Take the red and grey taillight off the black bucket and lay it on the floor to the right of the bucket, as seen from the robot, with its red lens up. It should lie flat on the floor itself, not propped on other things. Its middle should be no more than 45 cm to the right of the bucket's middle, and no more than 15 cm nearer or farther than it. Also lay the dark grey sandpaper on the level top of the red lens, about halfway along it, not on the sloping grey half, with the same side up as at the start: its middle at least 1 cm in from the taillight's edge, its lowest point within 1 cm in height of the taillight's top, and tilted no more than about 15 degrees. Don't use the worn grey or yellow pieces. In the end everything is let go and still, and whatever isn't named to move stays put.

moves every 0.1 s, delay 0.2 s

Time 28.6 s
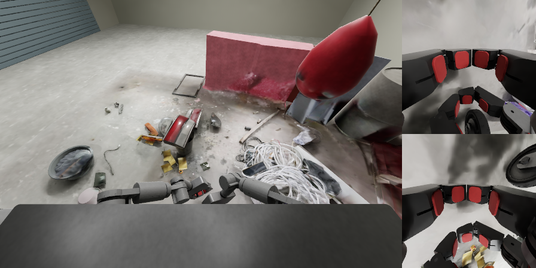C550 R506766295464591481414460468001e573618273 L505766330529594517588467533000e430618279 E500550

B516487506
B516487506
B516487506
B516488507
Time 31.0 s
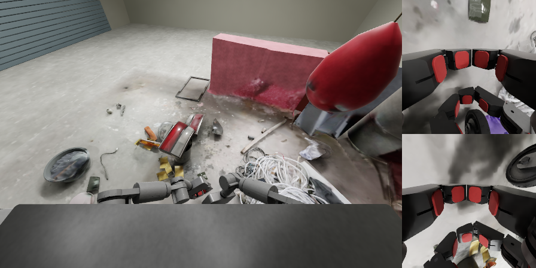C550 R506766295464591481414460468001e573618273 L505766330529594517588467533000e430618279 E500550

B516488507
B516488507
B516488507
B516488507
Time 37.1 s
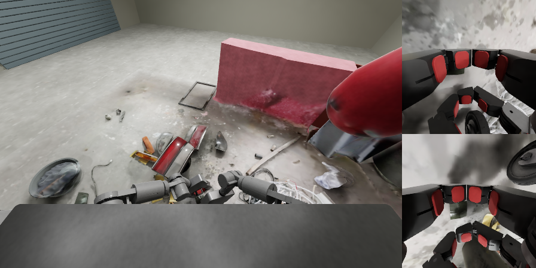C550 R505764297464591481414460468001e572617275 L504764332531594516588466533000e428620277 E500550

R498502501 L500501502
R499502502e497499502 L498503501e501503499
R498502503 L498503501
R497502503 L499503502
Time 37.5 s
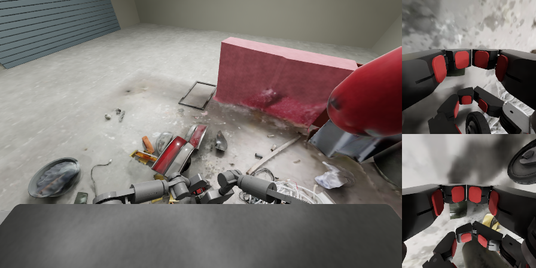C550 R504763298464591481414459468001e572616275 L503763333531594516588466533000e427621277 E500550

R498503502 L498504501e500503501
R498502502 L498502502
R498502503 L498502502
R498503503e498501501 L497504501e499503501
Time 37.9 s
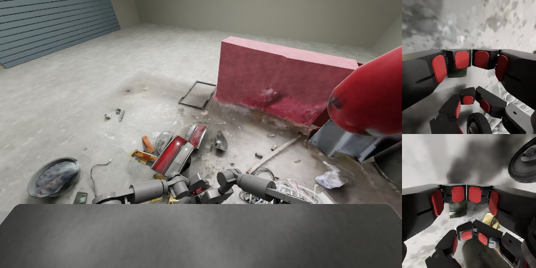C550 R503762299464591481414460468001e571615276 L502762334530594516588466533000e426621276 E500550

R498502502 L498503501
R498502502 L498504502e499504501
R498502501 L499502502e500502500
R498503501 L500501502
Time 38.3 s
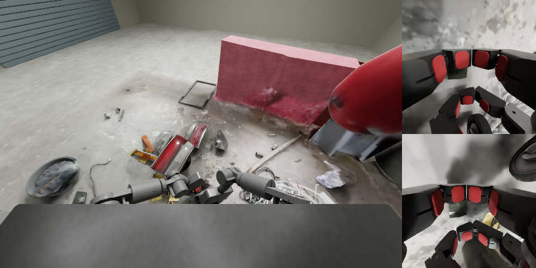C550 R503761300464591481414460468001e571615277 L501762334530594516588466533000e424622276 E500550

R499503501 L499503501
R499504502e497502501 L499505501e498504501
R499503502e497500500 L499503501e500501502
R498503501 L499503501
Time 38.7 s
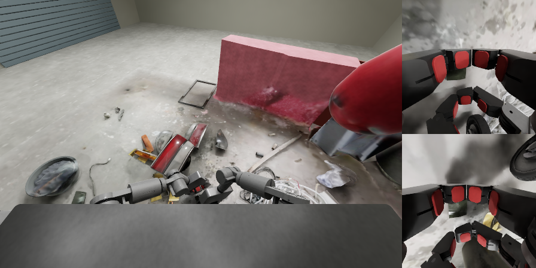C550 R502760300464591481414460468001e571614277 L501761335531594516588466533000e424622276 E500550

R499504501 L499505500e499505500
R499504501 L500503500e501501501
R499504502 L499503501
R499504500 L499505501e500504500
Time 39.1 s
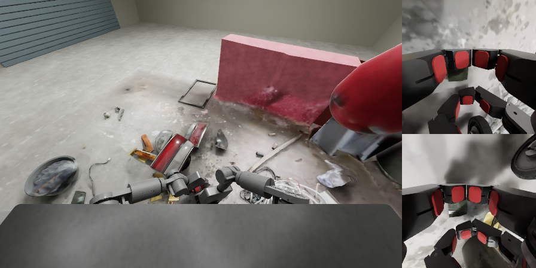C550 R502759301464591482414460468001e570613278 L500761335530594516588466533000e424621277 E500550

R499503501 L499504501e502501500
R499504501 L500503500
R500504500 L500504500e500503500
R500504500 L500504500e502500500
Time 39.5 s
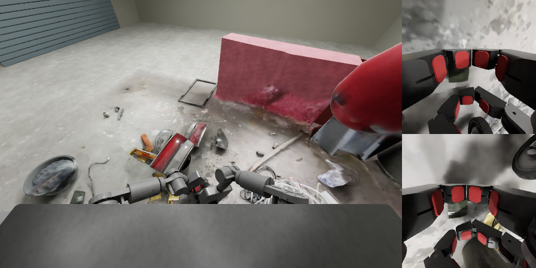C550 R501759301464591481414460468001e570613278 L500760336531594516588466533000e423622277 E500550

R500503501 L500503500
R500503500 L500503499e503497501
R500502500 L500502500e504494501
R500502500 L500502500e505493501
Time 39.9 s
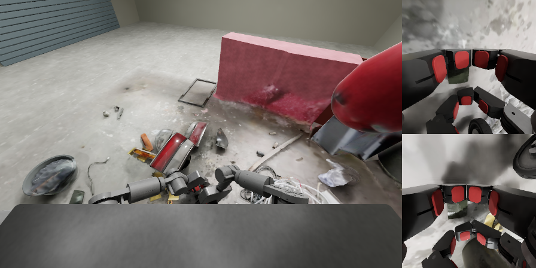C550 R501758301464591481414459468001e570613278 L500760336530594516588466533000e423622277 E500550

R500502500 Le502500499
R500502500 L501502500e503499499
R500502500 L500502500
R500502501 L501502500
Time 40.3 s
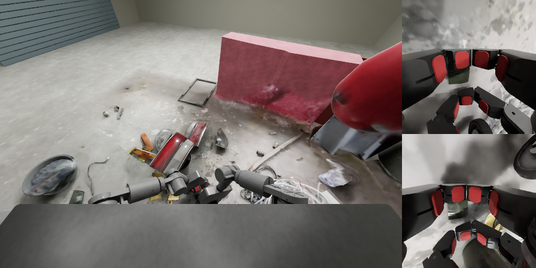C550 R501759301464591481414459468001e570612278 L500760336530594516588466533000e423622277 E500550

R500502501
R500502500 L500501500
R500503500 L500502500
R499503500 L500502500
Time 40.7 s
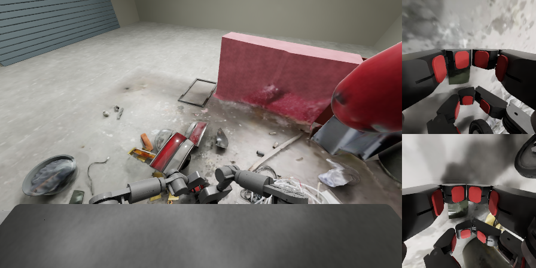C550 R501759302464591482414459468001e570613278 L500761335530594516588466533000e423622277 E500550

R500503499 L500503500e501501500
R500502500 L500502499e502498501
R500503500 L500502500
R500503500 L500502500
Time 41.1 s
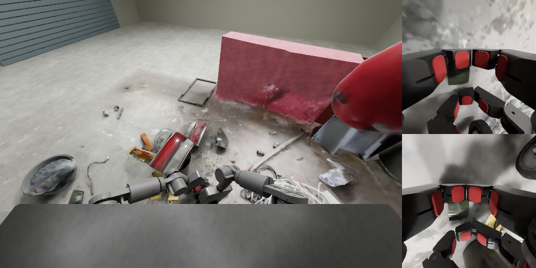C550 R501759301464591481414460468001e570612278 L500760336530594516588466533000e423622277 E500550

R500502501 L501502500
R500502500 L500502500
R500503501 L500502500
R500503501
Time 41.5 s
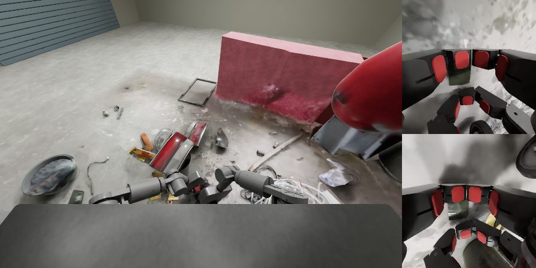C550 R501759302464591482414459468001e570613278 L500761335530594516588466533000e423622277 E500550

R501503499e500502499 L500503500e502500500
R500502500e499500498 L500503499e503497500
R500502500 L501502500
R500502500 L501501500
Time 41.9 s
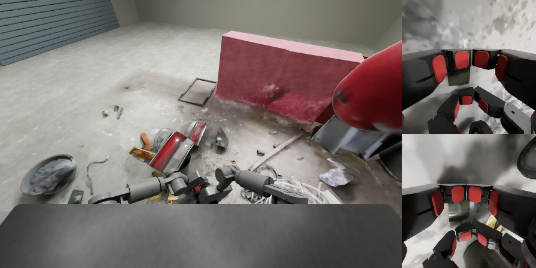C550 R501759301464591481414460468001e570612278 L500760336530594516588466533000e422622277 E500550

R500503500 L500502500
R500503500 L500502500
R500503500 L500502500
R500502500
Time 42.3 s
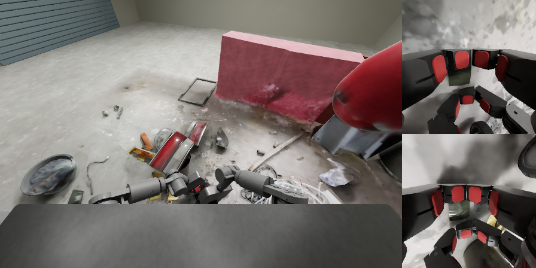C550 R501759302464591482414460468001e570613278 L500760335530594516588466533000e423622277 E500550

R500503499e499501499 L500503500e501500500
R500502500e499500498 L500503499e503498501
R500502500 L500502500
R501503500 L500502500
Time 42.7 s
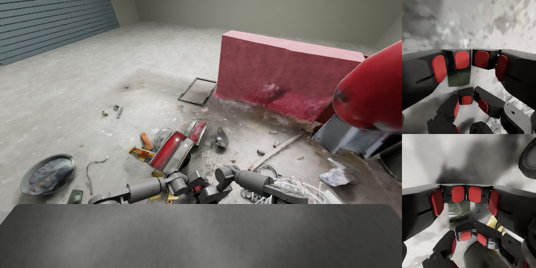C550 R501759301464591481414459468001e570613278 L500760335530594516588466533000e423622277 E500550

R500503500
R500503500 L500502500
R500503500 L500502500
R500503500 L501502500
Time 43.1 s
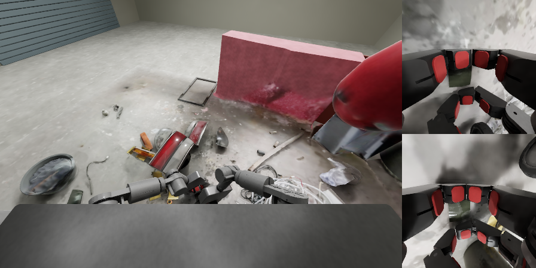C550 R501759302464591482414459468001e570613278 L500760335530594516588466533000e423622277 E500550

R500503498e499502499 L500503500e502500500
R500502500e499500499 L500502500e502499500
R500502500 L500502500
R500502500 L500502500
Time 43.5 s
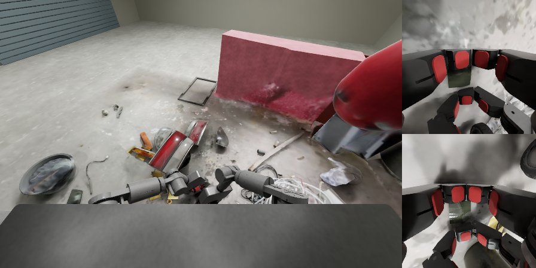C550 R501759301464591481414459468001e570613278 L500760335530594516588466533000e423622277 E500550

R500503500 L501502500
R500502500
hold
hold
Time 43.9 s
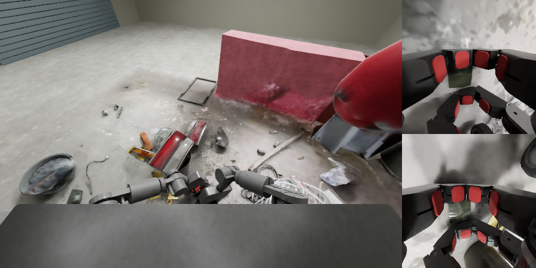C550 R501759302464591482414459468001e570613278 L500761335530594516588466533000e423622277 E500550

hold
R500502500
R500502500 L500501500
R500502501 L500502500
R500500500 L500500500
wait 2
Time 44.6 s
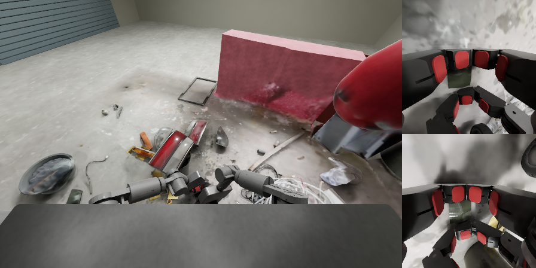C550 R501758302464591481414460468001e569612278 L501759336531594516588466533000e423622277 E500550

hold
hold
hold
hold
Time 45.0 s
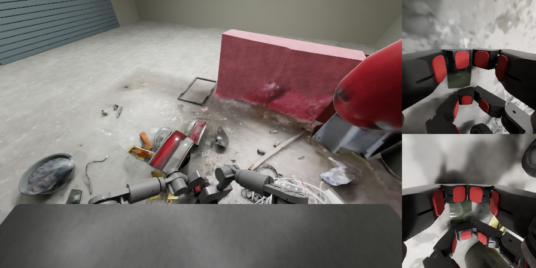C550 R501758302464591481414460468001e570612279 L501759336531594516588466533000e423622276 E500550

hold
L500501500
L500502500
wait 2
L500502500
L501502499
L501501500
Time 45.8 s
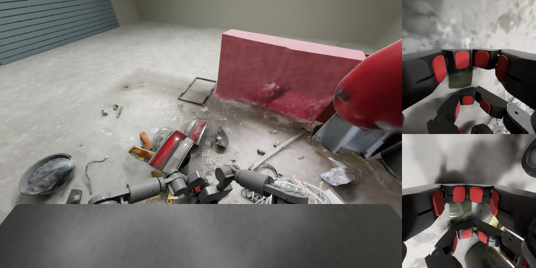C550 R501758302464591481414460468001e570612279 L500760335530594516588466533000e423622276 E500550

L500502500
L500502500
hold
L500502500
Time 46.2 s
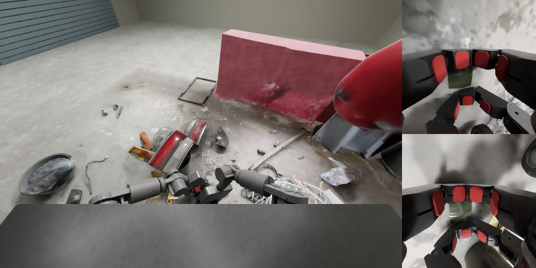C550 R501758302464591481414460468001e570612279 L500760335530594516588466533000e423622276 E500550

L500502500
L500500500
hold
hold
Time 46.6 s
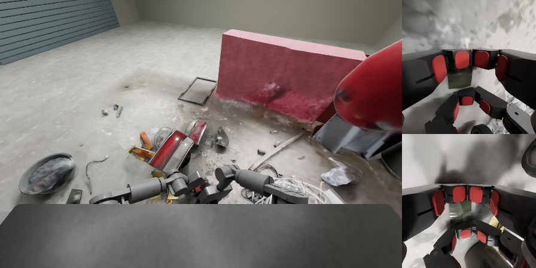C550 R501758302464591481414460468001e570612279 L501760335531594516588466533000e423622277 E500550

hold
R500499500
R500498500
R500498500
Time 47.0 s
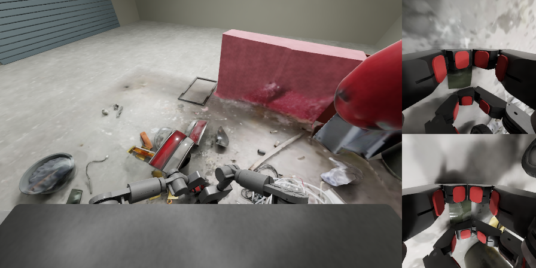C550 R501758302464591481414459468001e570613279 L501760335531594516588466533000e423622277 E500550

R501499501
R502501503e498498502
R501501503e485493500
R497498501
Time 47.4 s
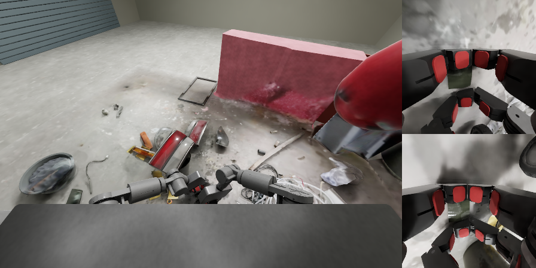C550 R501758302464591481414459468001e575614280 L501760335531594516588466533000e423622277 E500550

R498499502
R499499502
R498499503
R498499503
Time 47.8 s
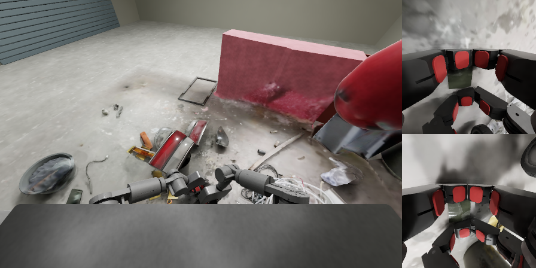C550 R501758302464591481414460468001e571613279 L501760335531594516588466533000e423622277 E500550

R499501502 L499502500
R499500502
R498500503
R499500503
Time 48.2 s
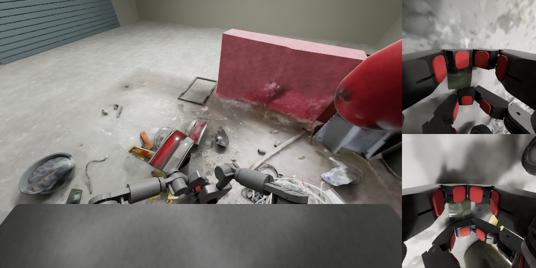C550 R501757303464591481414460468001e570612280 L501759336531594516588466533000e423622276 E500550

R499501503e503502509 Le494511497
R498501503e503502510 Le494511497
R499501503
hold
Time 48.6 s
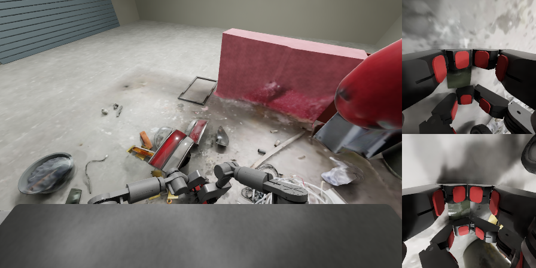C550 R500755305464591481414460468001e570610281 L501758336531594516588465533000e422622276 E500550

R499501502 Le496508498
R499501503e501502505 Le496508498
R499501503
hold
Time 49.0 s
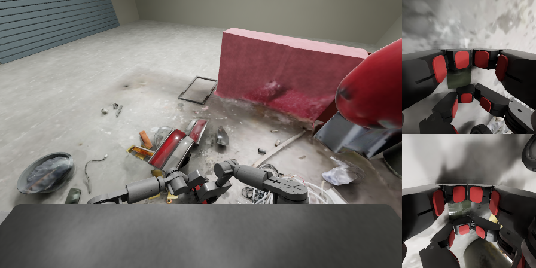C550 R499754306464591481414460468001e570609282 L501757336531594516588466533000e421623276 E500550

R499501502
R499501502e501501506 Le496507499
R499501503
R499500502
